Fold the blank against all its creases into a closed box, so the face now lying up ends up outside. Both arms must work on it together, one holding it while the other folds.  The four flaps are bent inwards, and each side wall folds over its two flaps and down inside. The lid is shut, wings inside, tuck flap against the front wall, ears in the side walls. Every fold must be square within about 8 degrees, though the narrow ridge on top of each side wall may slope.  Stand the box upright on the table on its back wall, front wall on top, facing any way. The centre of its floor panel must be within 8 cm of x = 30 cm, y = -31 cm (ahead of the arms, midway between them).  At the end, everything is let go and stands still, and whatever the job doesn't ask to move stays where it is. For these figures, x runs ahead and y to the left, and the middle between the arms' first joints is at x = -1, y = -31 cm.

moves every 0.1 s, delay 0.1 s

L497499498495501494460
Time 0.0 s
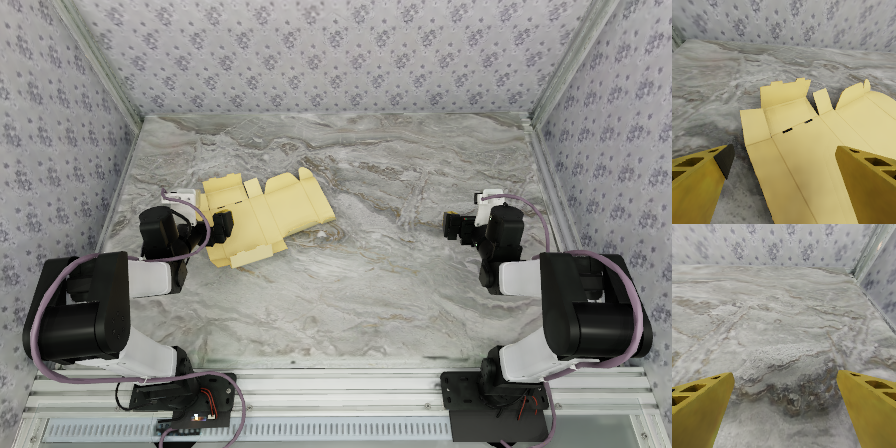C559 R580704376501550587600499499093 L423703378514550586599491489093

L494498496491503487460
L492495495488504482460
L492487497488505478469
L497485496487507476478
L500487493486508475493
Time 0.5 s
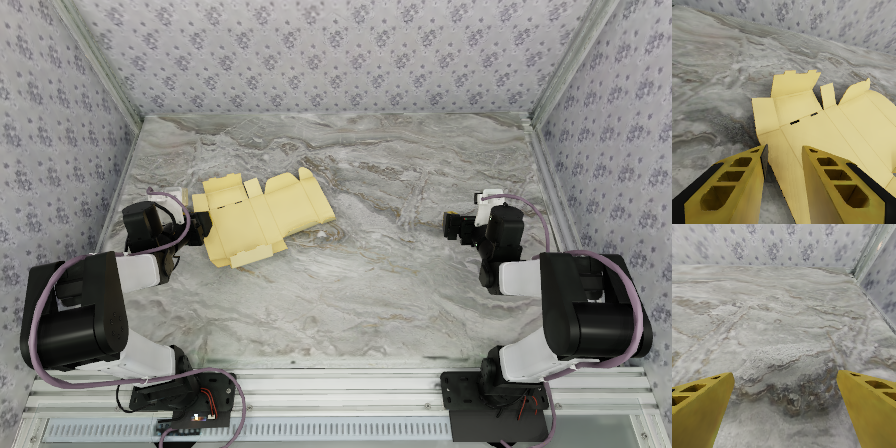C559 R580704376501550587600499499093 L419705376520557580597479491030

L501490490484508474500
L502492488484508474500
L502497488483509473500
L503503486481509472500
L503505485481509472500
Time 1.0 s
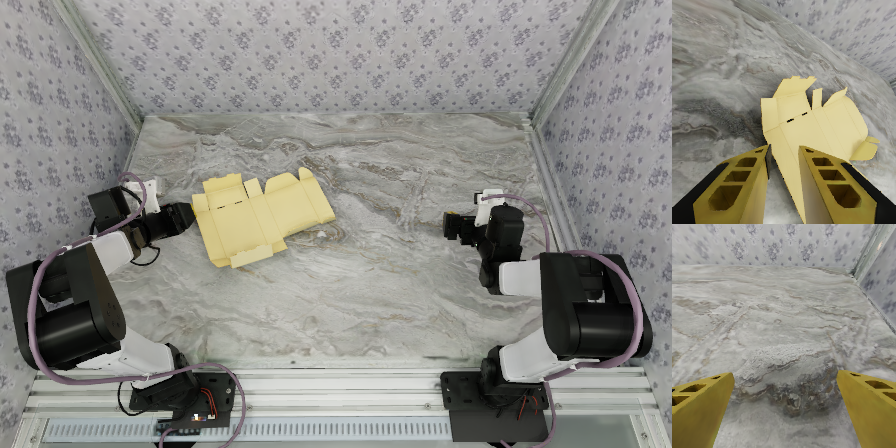C559 R580704376501550587600499499093 L415700376538561570588453492024

L504503484482509472500
L504500484484509474500
L504498485486508475500
L506496485488507478500
L506495486489506478500
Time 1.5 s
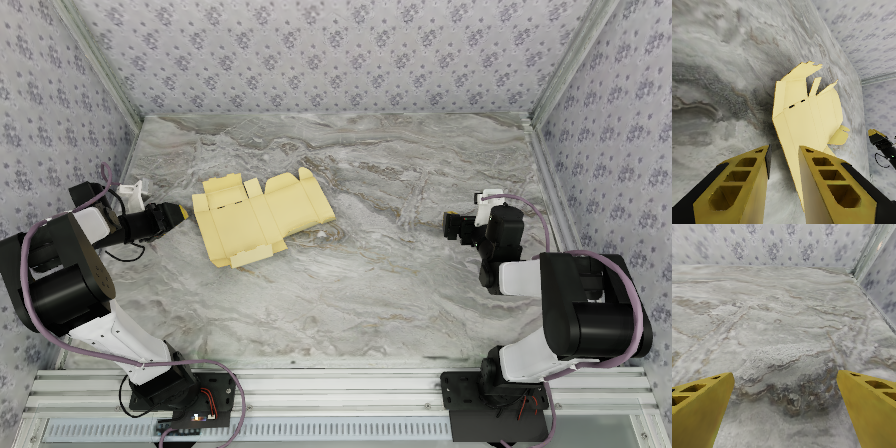C559 R580704376501550587600499499093 L411703374558561554572431500024

L505494486489506478500
L503494488489505478500
L505493489492504482500
L508491489495502486500
L510489491497502489500
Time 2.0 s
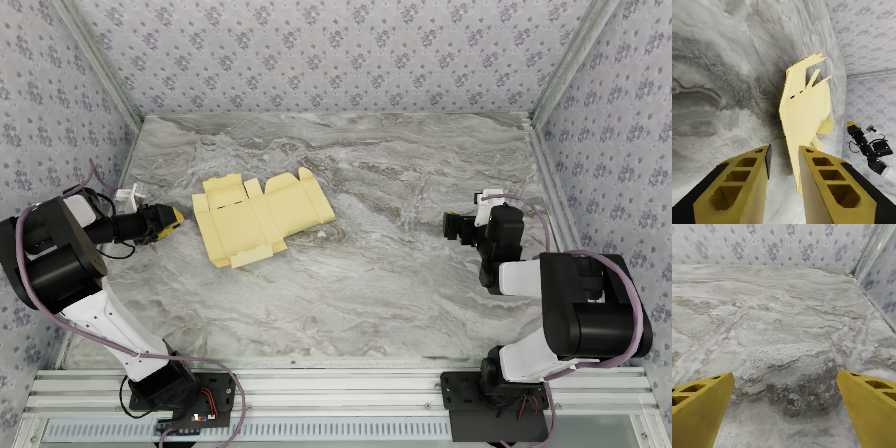C559 R580704376501550587600499499093 L409705372571556543560420506024

L507489494498501491500
L506490496499500492500
L505490498499500492500
L503492498499500493500
L502495498499500495500
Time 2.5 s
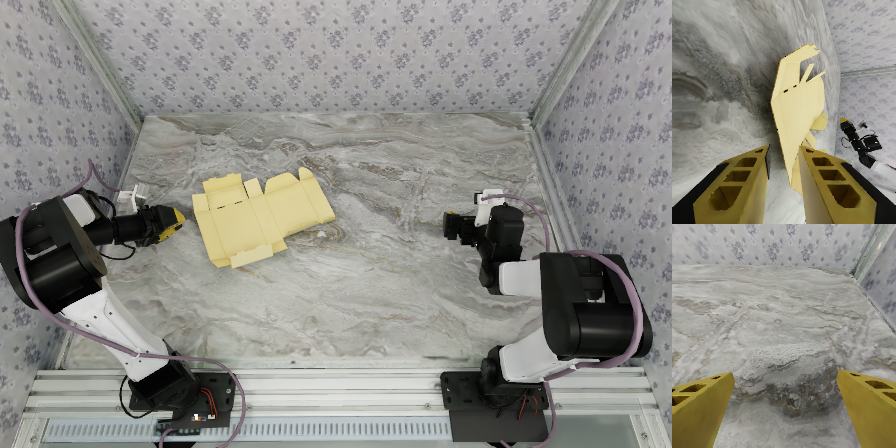C559 R580704376501550587600499499093 L411703370574553541556417506024

L502499497499500497500
L502501497
L502501498
L501502499
L500502499
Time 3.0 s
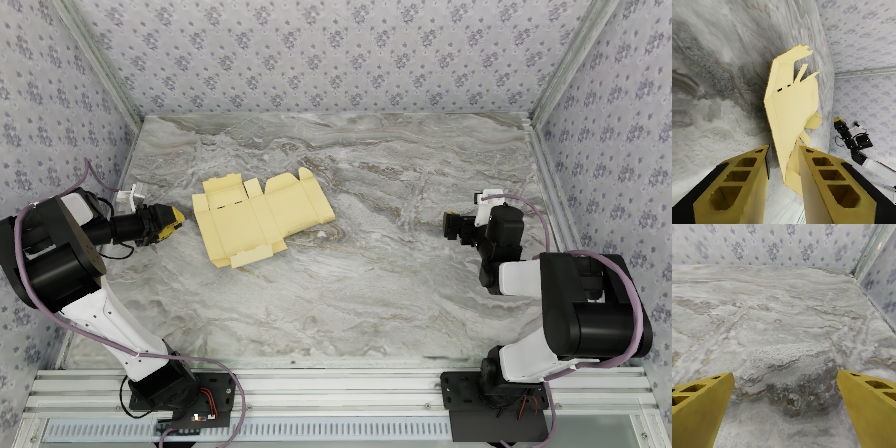C559 R580704376501550587600499499093 L411702370576550541553415506024

L500502499
L500502499
L500502499
L500502499
L500502499
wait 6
L502510504495500498500
L505518508490500495500
L506525512486500493500
L506522517486499493500
L505510514490500496500
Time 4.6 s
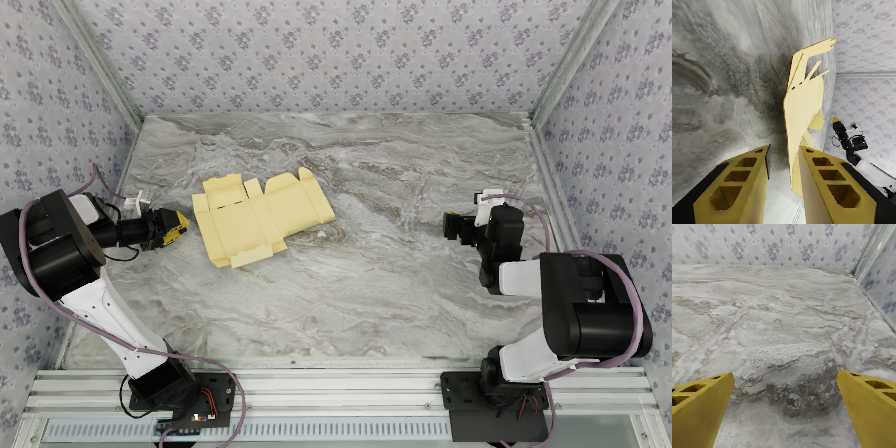C559 R580704376501550587600499499093 L412709371579549537547413514024

L509502512494499498500
L513498512497499500500
L515498513
L515498513
L512497512
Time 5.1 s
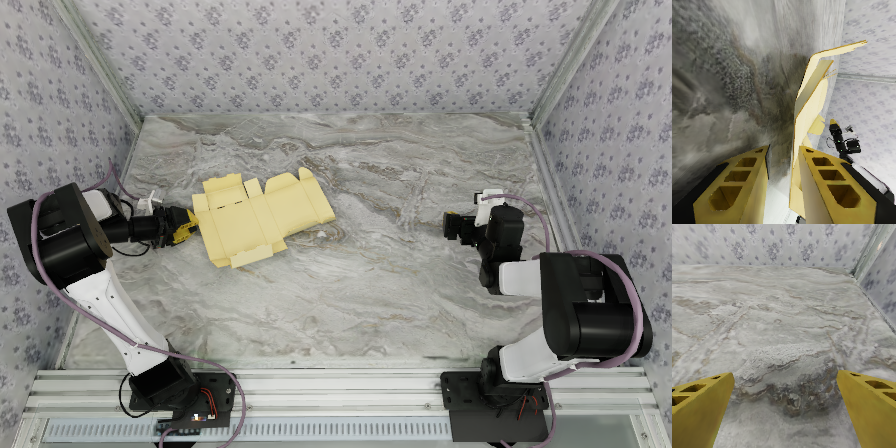C559 R580704376501550587600499499093 L417713374581549532544413522024

L506496511502499502500
L507496510502500503500
L509497510502501504500
L510498510502501504500
L510498509502500504500
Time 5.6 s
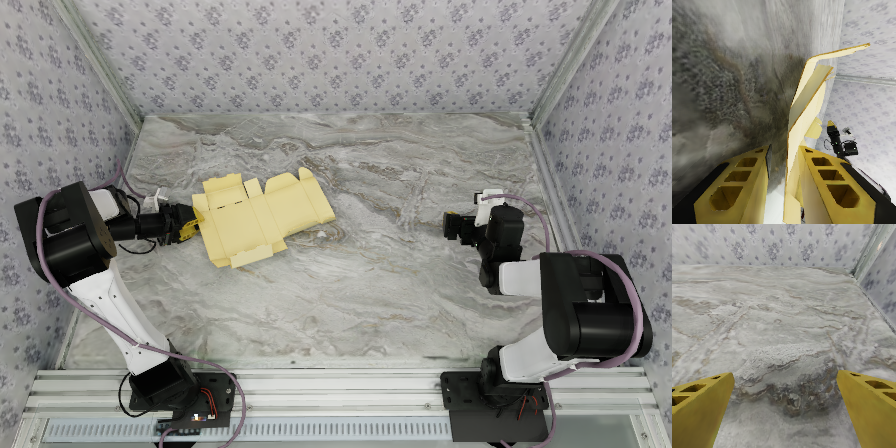C559 R580704376501550587600499499093 L419713376582548533542412522023

L508498508502500504500
L506498506502500504477
L504498505501500504477
L502497505502500505492
L499496507503500505500
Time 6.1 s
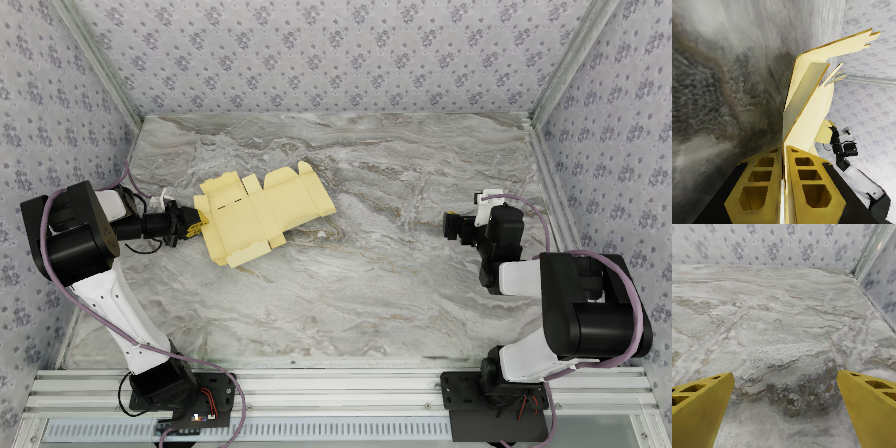C559 R580704376501550587600499499093 L422713376582547533541412523001

L499495507503500505500
L499493506503500504500
L499492505503500503500
L499493504503500502500
L499495502
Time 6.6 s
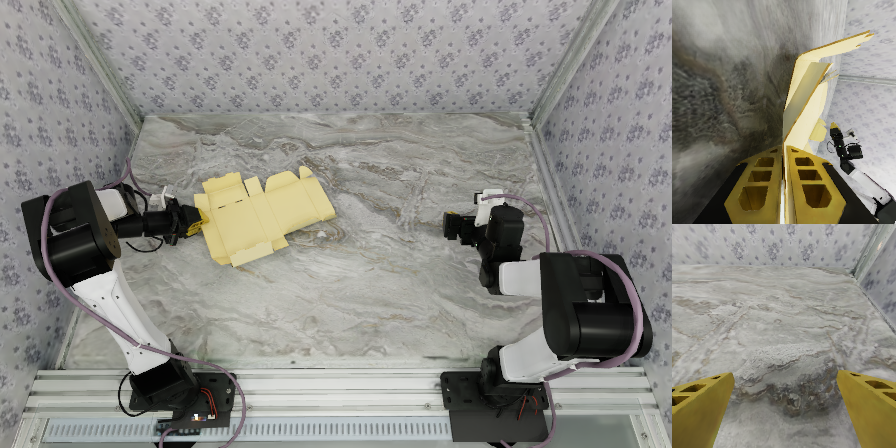C559 R580704376501550587600499499093 L422714377580550533544413522001

hold
hold
hold
R493497499497497506462 L510488500
R487494497494494512462 L519476499500500498500
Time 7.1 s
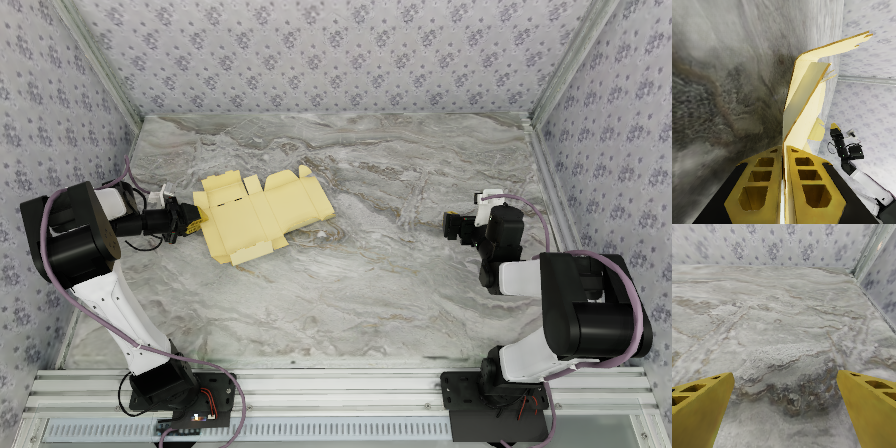C559 R580704376501550587600499499093 L422712378580550534545413521001

R486492498494494512480 L519477499
R485483502495494515500 L520472501501500497500
R483480502494493518500 L521472500500499496500
R486484502495495516500 L517479499500499496500
R484484499494494517500 L521474500501499496500
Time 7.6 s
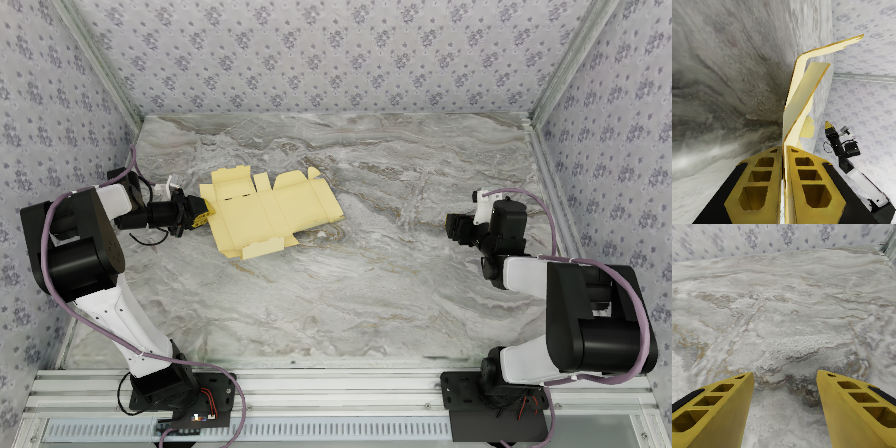C559 R575704374487558581599513506056 L430703377580550533545413520001

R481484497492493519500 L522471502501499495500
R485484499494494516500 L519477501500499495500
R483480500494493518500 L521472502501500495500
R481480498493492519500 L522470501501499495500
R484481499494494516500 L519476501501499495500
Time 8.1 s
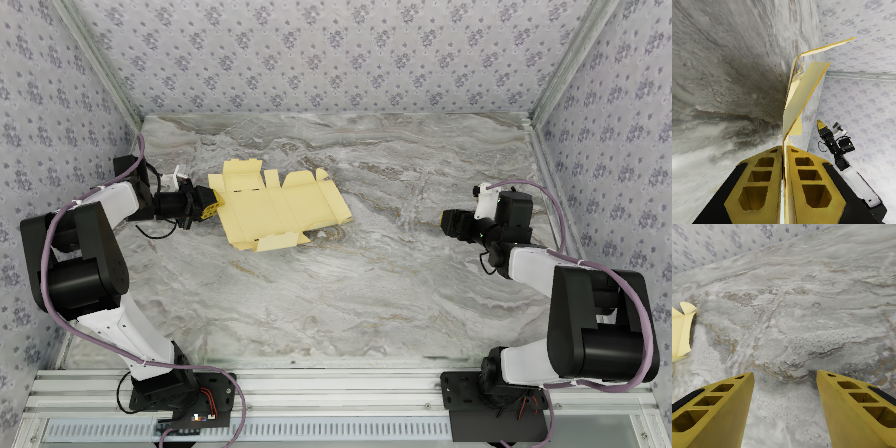C559 R570702373471562573594531511056 L437693377581548534544412520001

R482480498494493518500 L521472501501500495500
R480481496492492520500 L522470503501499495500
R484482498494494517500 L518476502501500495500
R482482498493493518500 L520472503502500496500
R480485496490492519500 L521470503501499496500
